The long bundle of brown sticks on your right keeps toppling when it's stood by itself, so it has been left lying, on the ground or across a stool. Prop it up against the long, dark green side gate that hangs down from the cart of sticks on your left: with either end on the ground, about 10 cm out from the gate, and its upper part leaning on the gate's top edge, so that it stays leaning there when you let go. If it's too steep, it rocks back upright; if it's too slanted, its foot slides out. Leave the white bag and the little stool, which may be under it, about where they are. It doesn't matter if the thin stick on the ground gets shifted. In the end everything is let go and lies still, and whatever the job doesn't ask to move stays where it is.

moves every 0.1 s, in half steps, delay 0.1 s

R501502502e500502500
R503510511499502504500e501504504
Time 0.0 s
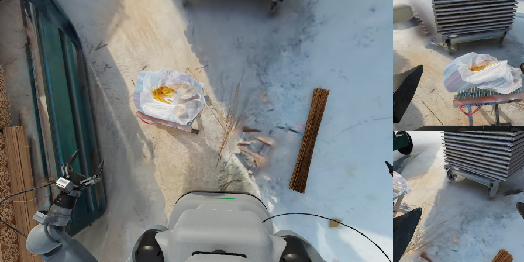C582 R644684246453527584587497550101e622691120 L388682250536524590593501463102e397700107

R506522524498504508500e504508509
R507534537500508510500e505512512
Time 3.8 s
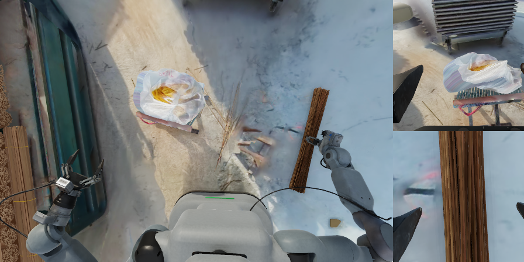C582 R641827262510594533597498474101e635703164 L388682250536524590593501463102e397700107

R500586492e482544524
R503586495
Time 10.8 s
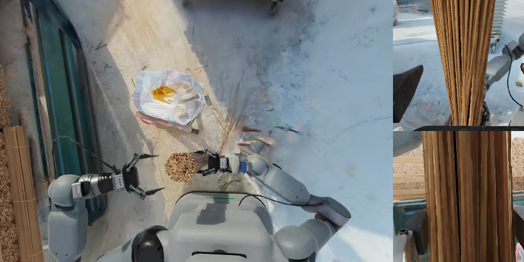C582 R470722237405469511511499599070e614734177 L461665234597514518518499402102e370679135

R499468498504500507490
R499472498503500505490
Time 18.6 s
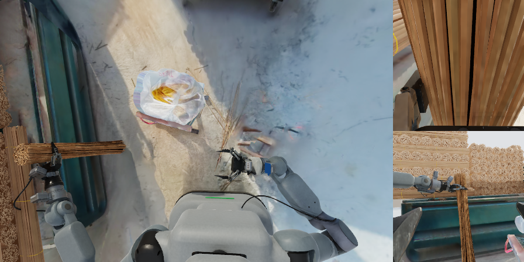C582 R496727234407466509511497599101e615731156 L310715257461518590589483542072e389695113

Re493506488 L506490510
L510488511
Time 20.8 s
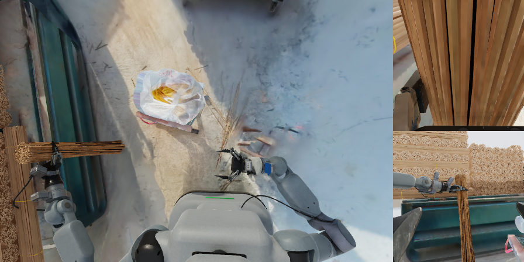C582 R496727234407466509511498599101e614732155 L310716259462518591590485541072e388695114

L500518498
L500522498
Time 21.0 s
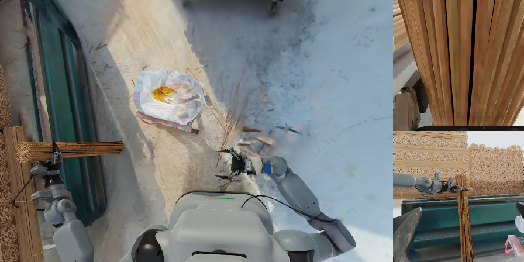C582 R496727234407466509511498599101e614732155 L310717259462519590590485541072e388695114

L499518498
L500516498
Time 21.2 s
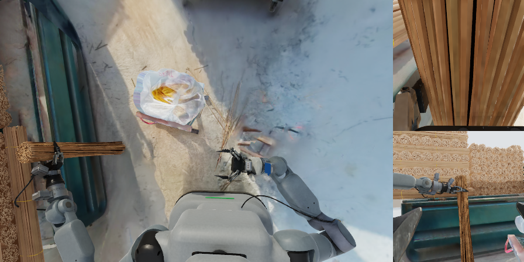C582 R496727234407466509511498599101e614732155 L310718259462519590590485541072e388695114

L500516500
L500518500
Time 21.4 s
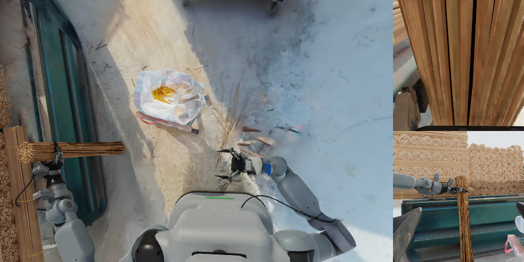C582 R496727234407466509511498599101e614732155 L310719259462519590590486541072e388695114

L500518498
L502520499
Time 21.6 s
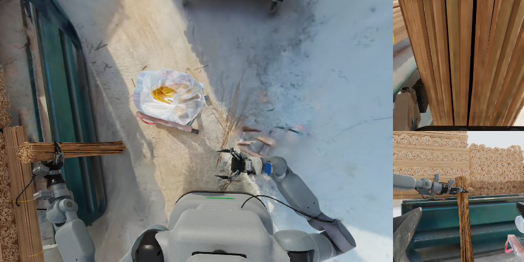C582 R496727234407466509511498599101e614732155 L310719259462518590590485541072e388695114

L502524499
L500500500500500500490
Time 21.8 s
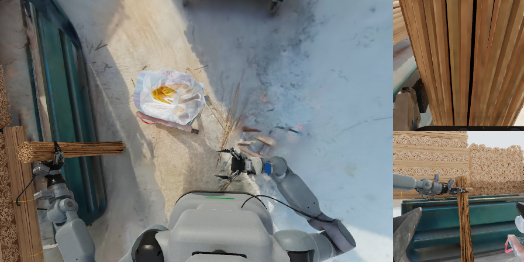C582 R496727234407466509511498599101e614732155 L310719259462518591590485541072e388696114

hold
hold
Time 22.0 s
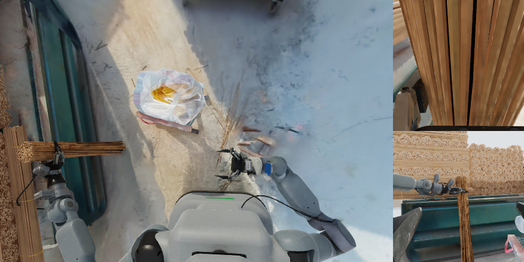C582 R496727234407466509511498599101e614732155 L310719259461517591590485541072e388696114

L500504500
L502504500
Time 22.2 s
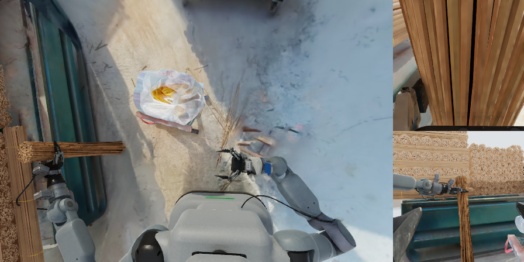C582 R496727234407466509511498599101e614732155 L310719259461517591590486541072e388696114

L496504499
L492504498
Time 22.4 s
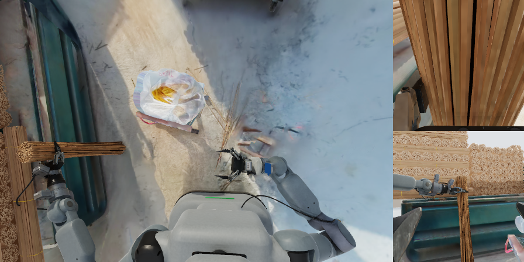C582 R496727234407466509511498599101e614732155 L310719259462518591590485541072e388696114

L490504498500500498490
L486504497
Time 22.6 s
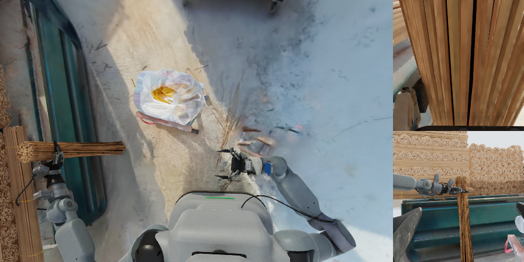C582 R496727234407466509511498599101e614732155 L309719259462518591590485541072e388696114

L486504497501498496490
L488504497
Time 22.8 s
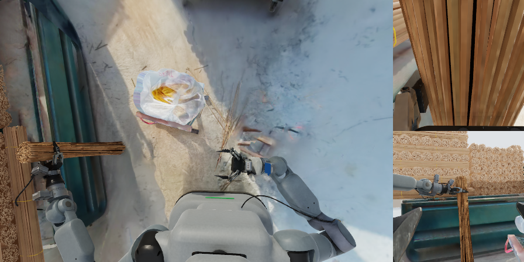C582 R496727234407466509511498599101e614732155 L308719259462517591590485541072e388696115

L488504497
L488504499501500496490
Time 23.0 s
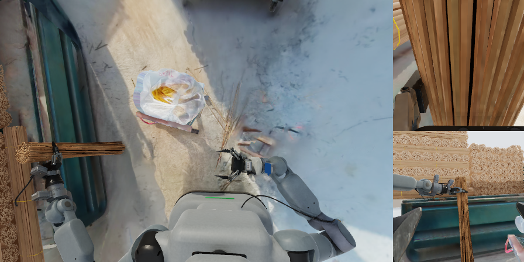C582 R496727234407466509511498599101e614732155 L307720258462517591590484541072e387696115

L488504497
L488504497
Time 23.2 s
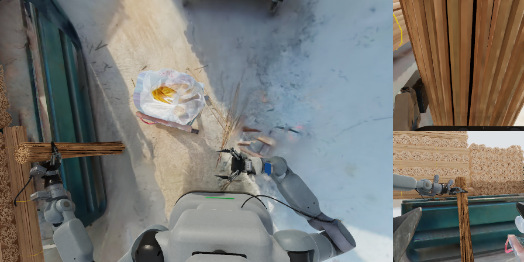C582 R496727234407466509511498599101e614732155 L306720258462517591590483541072e387696115

L488504497499500496490
L488504497
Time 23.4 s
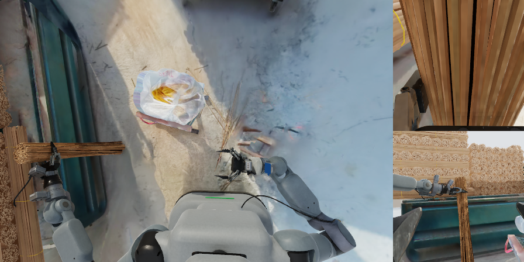C582 R496727234407466509511498599101e614732155 L305720258462518591590482541072e387696116

L486504497
L483504496
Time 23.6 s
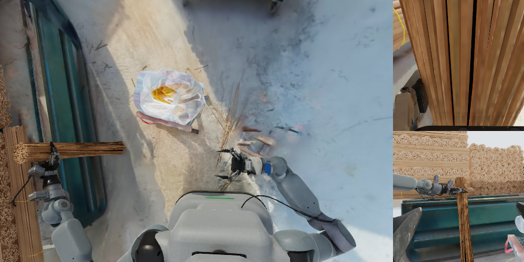C582 R496727234407466509511498599101e614732155 L305720258463518591590482540072e386696116

L500500500500500500490
L500500500
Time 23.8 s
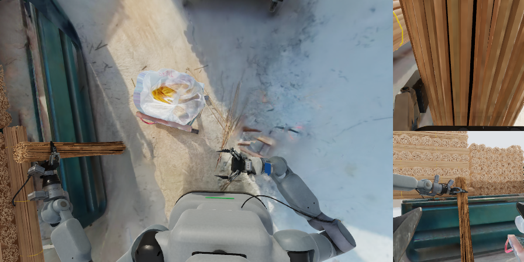C582 R496727234407466509511498599101e614732155 L305720259464518591590481539072e386696116

hold
hold
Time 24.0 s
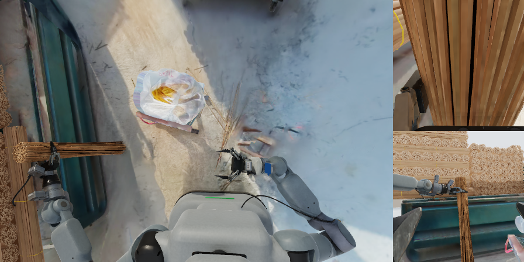C582 R496727234407466509511498599101e614732155 L305720259464518591590481540072e386696116

hold
L498500500500500500530
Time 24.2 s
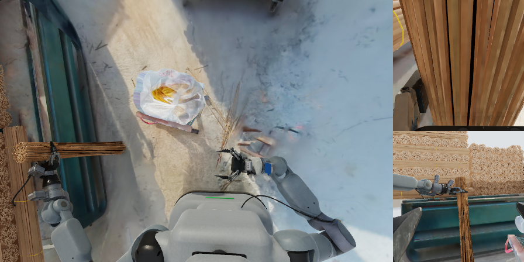C582 R496727234407466509511498599101e614732155 L305720259463518591590482540072e386696116

L498500500500500500530
L500508500498500500526
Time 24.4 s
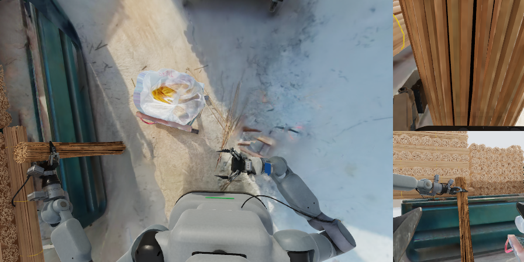C582 R496727234407466509511498599101e614732155 L305717259463516592590482539083e386696116

L503530495495500497509
L501524494
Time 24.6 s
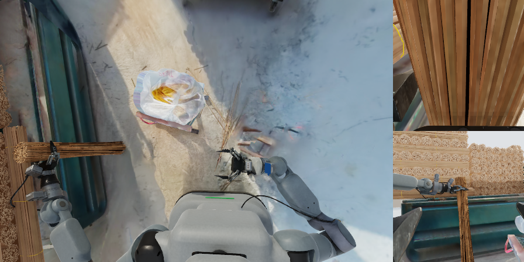C582 R496727234407466509511498599101e614732155 L305717259463516592590482539100e386696117

L499514496
L499508498
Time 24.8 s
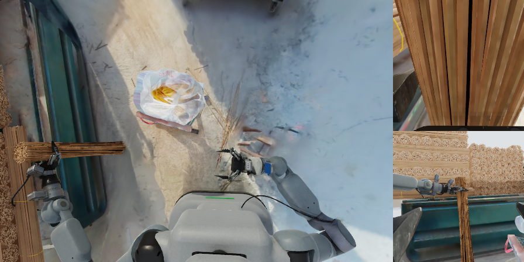C582 R496727234407466509511498599101e614732155 L305718259463517592590481539101e386696116

L499506498
L506500483
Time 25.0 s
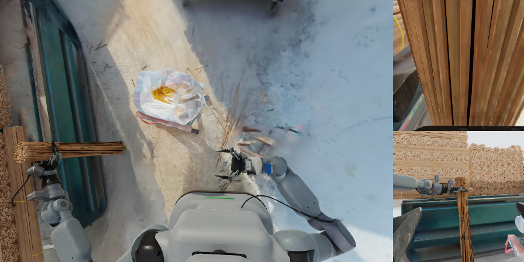C582 R496727234407466509511498599101e614732155 L305719259463517591590482540101e386696116

L512496468
L524486444
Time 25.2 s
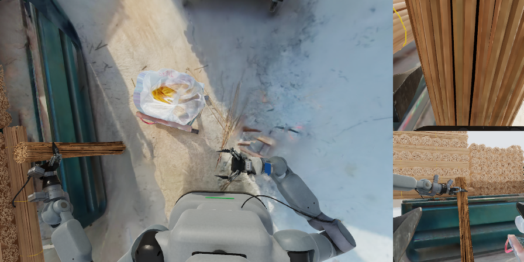C582 R496727234407466509511498599101e614732155 L305719257463518591590481540101e388696115

L534480428
L538478421
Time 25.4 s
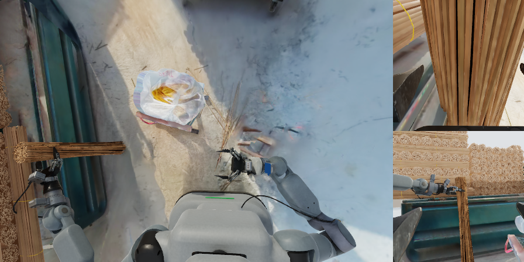C582 R496727234407466509511498599101e614732155 L308718250463518591590481540101e392695110

L543474426
L545472445
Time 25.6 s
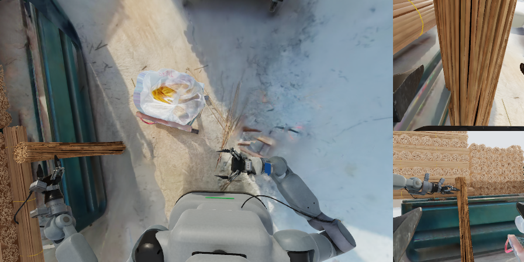C582 R496727234407466509511498599101e614732155 L311716242463518591590481540101e399694104

L541474461
L534478480
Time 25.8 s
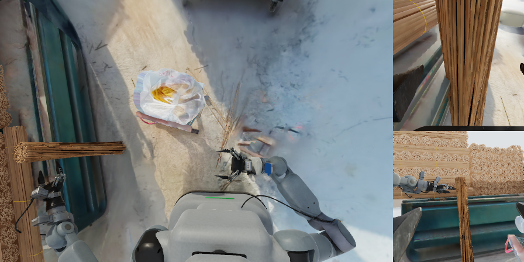C582 R496727234407466509511498599101e614732155 L315714236463518591590482540101e404692100

L524484485
L516488496
